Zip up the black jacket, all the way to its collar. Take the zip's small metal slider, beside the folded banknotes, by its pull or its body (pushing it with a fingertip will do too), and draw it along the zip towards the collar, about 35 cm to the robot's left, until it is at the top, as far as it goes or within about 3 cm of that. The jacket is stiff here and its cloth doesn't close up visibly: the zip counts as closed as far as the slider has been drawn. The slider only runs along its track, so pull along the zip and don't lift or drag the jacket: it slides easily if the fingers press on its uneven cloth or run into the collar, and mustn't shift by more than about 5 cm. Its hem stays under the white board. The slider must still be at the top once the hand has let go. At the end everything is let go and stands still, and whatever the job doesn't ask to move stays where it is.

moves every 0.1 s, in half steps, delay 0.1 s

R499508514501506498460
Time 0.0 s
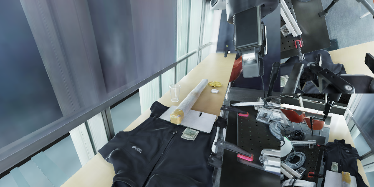C525 R552529312502593464431476432087e660425309

R494516529501510498460
R485538571504528495460
R479560610506542492460
R476578636506552489460
R476590646507556488460
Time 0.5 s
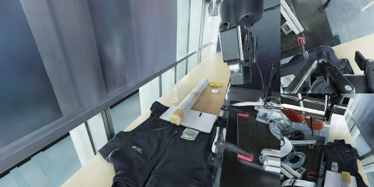C525 R550535324498594466421478443044e655424311

R474594645507556488460
R471596642509556486466
R469596638509556486476
R466594638507556485486
R462596637506556487500
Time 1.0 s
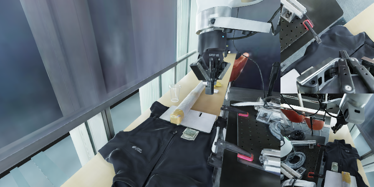C525 R547553349493596472405486474000e640425321

R462600637506558487500
R462606637507558488500
R462612634507558488500
R463618630506556487500
R462622627506556487500
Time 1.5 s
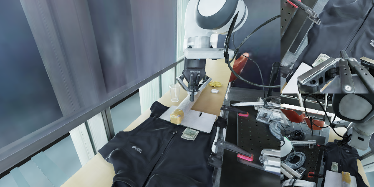C525 R543569370491597478400492506000e624430334

R463628623506556487500
R466634620507556488500
R469634604507554488500
R472630591506550489500
R472618568508544491500
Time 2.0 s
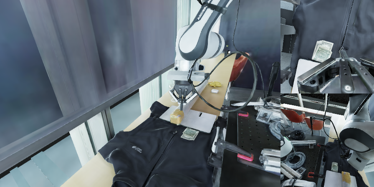C525 R539594391492599485409498542000e607444349

R474606554506538492500
R475588536505530494500
R477572525503522497500
R480552517503514500500
R483536514503510500500
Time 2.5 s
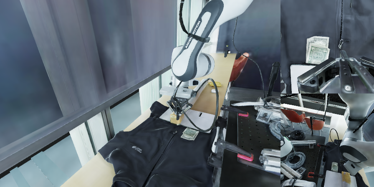C525 R538609397494599489417501555000e597455355

R485520511502508501500
R488508508502506501500
R489502507
R489500507
R491500505
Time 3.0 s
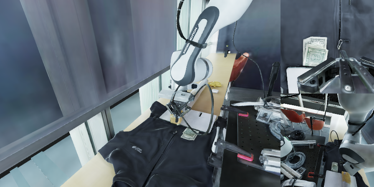C525 R537612398494599489418501557000e595458356

R491502505
R493502505
R495504503
R499504502
hold
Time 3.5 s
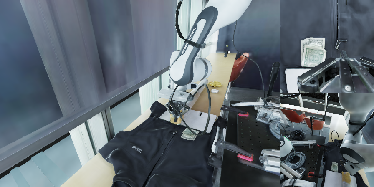C525 R536612398493599490419500558000e595458356

hold
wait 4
R499522504
R496546507
R496566507
R496572507
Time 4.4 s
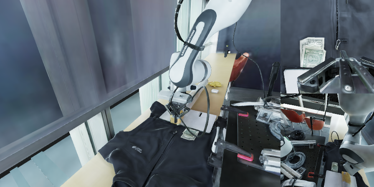C525 R536616399493599490419500559000e593461356

R495568503
R493546502
R493532499
R493522496
R494514495497496503500
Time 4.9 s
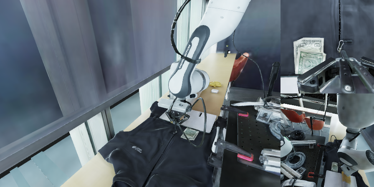C525 R537625400494599491420501559000e590468359

R497512495497496503500
R497510495497496503500
R497510495497496503500
R497510495496496505500
R497510495496496505500
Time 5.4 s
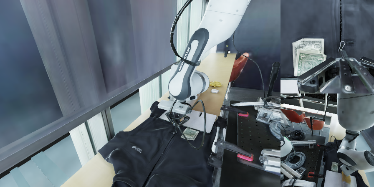C525 R537627399495599491420501560000e589469359

R497512495496496505500
R497514497497496503500
R497516497497496503500
R497520497497496503500
R497520497497496503500
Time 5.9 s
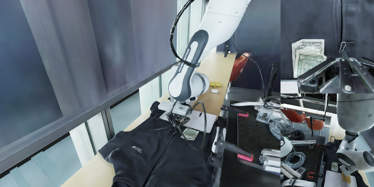C525 R537628399495599491420501559000e589470359

R497520497497496503500
R497520497497496503500
R497520497497496503500
R497520497497496503500
R497520497
R497520497
R497520497
R497520497
R497520497
R497520497
R497520497
R497520497
R497520497
R499520492
R500522487
R491522470
R481522453
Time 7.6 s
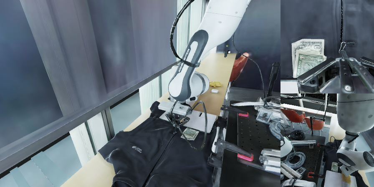C525 R537628399494599491419501559000e589470359

R468520432
R458518416
R466520428
R463520423
R463520423
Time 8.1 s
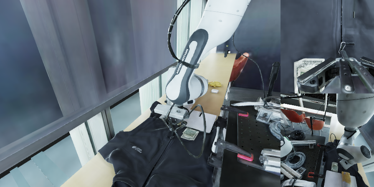C525 R530628389493599489418500557000e586470355

R468520429
R464520424
R461520418
R466520425
R464520421
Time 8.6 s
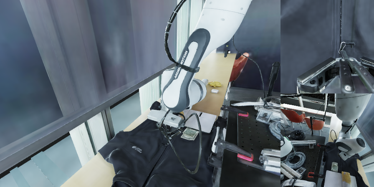C525 R520627375492599490418499557000e582470347

R463520420
R468520429
R466520425
R464520424
R469520430
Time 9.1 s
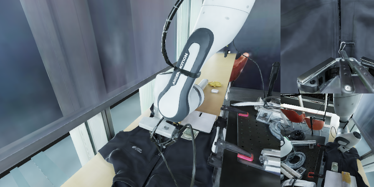C525 R511626362491599490418498557000e579471339

R467520426
R466520425498502493500
R471520432498502493500
R468520429498502493500
R466520425498500493500
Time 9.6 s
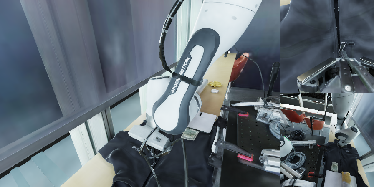C525 R502625349489599491418497558000e577472331

R471520432496500492500
R469520430498500490500
R471522435498502490500
R474522440498502490500
R483522452499500492500
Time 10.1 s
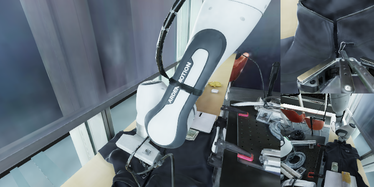C525 R493624336489599490418497558000e575474324

R491522461499500492500
R496524471499500492500
R499524476500502490500
R502524478500502490500
R502524481500500490500
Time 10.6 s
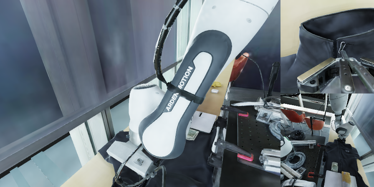C525 R489624330489599490419497558000e574476320

R506524484500500490500
R507524485500500490500
R509524486500500490500
R509524489500500490500
R509524489499500492500
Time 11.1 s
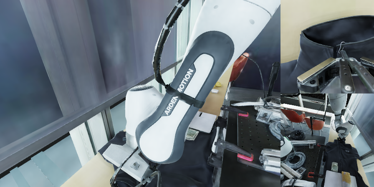C525 R487624328490599490419497558000e573477319

R509524489499500492500
R509524489499500492500
R509524489499500492500
R509524489499500492500
R509524489501500493500
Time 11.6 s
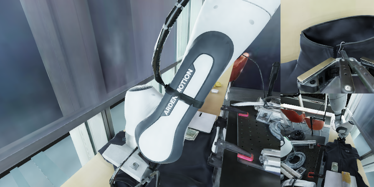C525 R487624328490599490419498558000e573477318

R509524489501500493500
R509524489501500493500
R509524489501500493500
R509524489501500493500
R509524489501498493500
R509524489501498493500
R509524489501498493500
R505490494501498493500
R500456500501498493500
R509412502499500492540
R519370505498500493540
R541348510498500493540
R565342515499500492540
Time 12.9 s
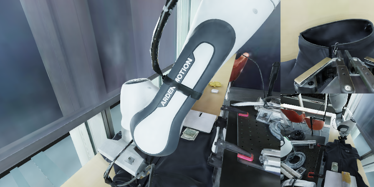C525 R484614329489599490419497558021e576472318

R572380510500500490540
R569422505500498490540
R561458498500498490540
R552480499502498488538
R544486500500496490528
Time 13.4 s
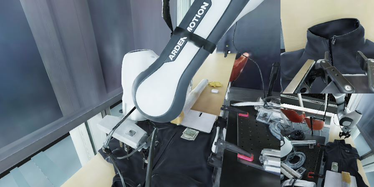C525 R488601330489599489419498559069e582461318

R537482499502496491518
R528480500501498493508
R518478500
R511484499
R506492499
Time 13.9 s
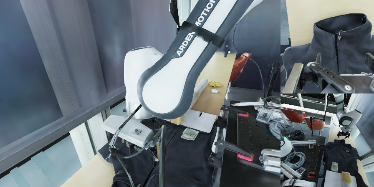C525 R493599330493599490418500558088e583458318

hold
R497506500
R494508501
R493506502
R493506502
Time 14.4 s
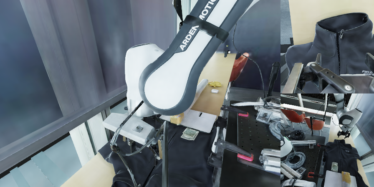C525 R494598330494599490418501558088e584457318

R493506502
R493506502
R493506502
R493506502
R493506502
R492504501
R492504501
R492502501
R494500501
hold
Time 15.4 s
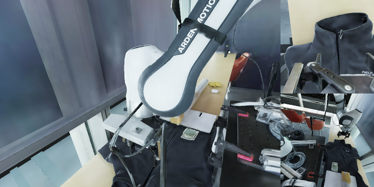C525 R493599330494599490418501558088e584458318

hold
hold
hold
hold
hold
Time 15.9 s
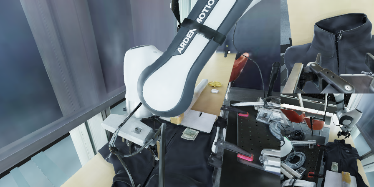C525 R493599330493599490418501558088e583458318

done
